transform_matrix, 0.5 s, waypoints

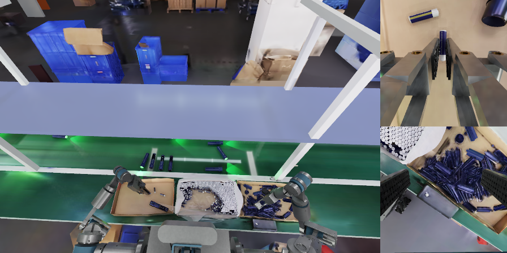R 334 -410 217, 20 6 -98, 59 -80 7, 92. L 427 338 28, 1 -30 -95, -100 0 -1, 8. Camera -58 -16 1302, 67 4 -74, 4 -100 -1
right matrix: 0.778 0.594 0.203 0.334 0.595 -0.801 0.061 -0.410 0.199 0.074 -0.977 0.217; gripper: 0.092
left matrix: -0.005 -1.000 0.011 0.427 -0.954 0.002 -0.299 0.338 0.299 -0.012 -0.954 0.028; gripper: 0.008

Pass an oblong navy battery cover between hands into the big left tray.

right gripper: 0.093
left matrix: -0.005 -1.000 0.015 0.428 -0.954 0.001 -0.300 0.338 0.300 -0.016 -0.954 0.029; gripper: 0.026
